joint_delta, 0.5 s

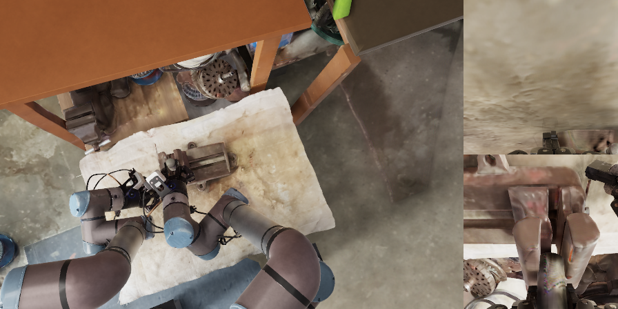R joints 119 -74 132 -191 -116 25, 485 23 152, 76 -10 -65, 12 99 -1, 31. L joints 77 -59 131 -170 -139 80, 434 89 18, -8 -76 -64, 99 -11 0, 0. Camera 198 -67 1452, 19 -8 -98, -36 -93 1

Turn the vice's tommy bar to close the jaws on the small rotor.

R500500500500500500469 L540545349652495561499
